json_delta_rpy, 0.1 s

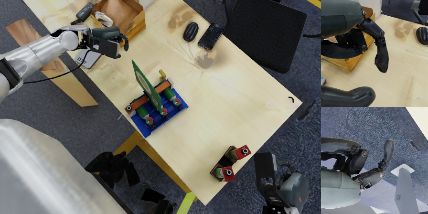R 407 -280 211, 23 40 -89, 96 -25 13, 52, tips 23 91 131, 2 162 142, -23 94 76, -48 99 82, -69 120 74. L 423 363 160, 4 -61 -79, -99 8 -12, 27, tips 20 -65 80, 9 -137 138, -18 -102 65, -33 -120 76, -54 -128 64. Camera 180 -41 901, 23 20 -95, 66 -75 0

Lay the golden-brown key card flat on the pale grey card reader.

{"right": {"grip": 0.58}, "left": {"position": {"x": 1.5, "y": 12.1, "z": -4.3}, "rotation": {"roll": 5.9, "pitch": -2.1, "yaw": 1.7}, "grip": 0.28}}
